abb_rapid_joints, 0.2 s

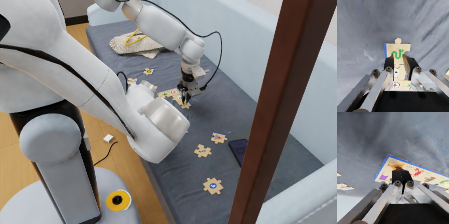R joints -21 75 -68 78 -91 17 -48, 397 84 11, 42 22 -88, -47 88 0, 0. L joints 1 -75 72 -33 -9 24 54, 555 235 18, -1 13 -99, -100 -5 0, 19. Camera 81 -682 823, 30 70 -64, 92 -40 -1
T_ROB_R: MoveAbsJ [-21.0,74.7,-67.8,78.1,-91.2,17.4,-48.1], vmax, fine, tool0;
T_ROB_R: g_MoveTo 0.0;
T_ROB_L: MoveAbsJ [0.7,-75.4,72.5,-33.4,-8.7,23.8,53.9], vmax, fine, tool0;
T_ROB_L: g_MoveTo 18.6;

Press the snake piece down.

T_ROB_L: MoveAbsJ [0.8,-75.0,72.5,-33.0,-8.6,23.1,53.8], vmax, fine, tool0;
T_ROB_L: g_MoveTo 18.3;
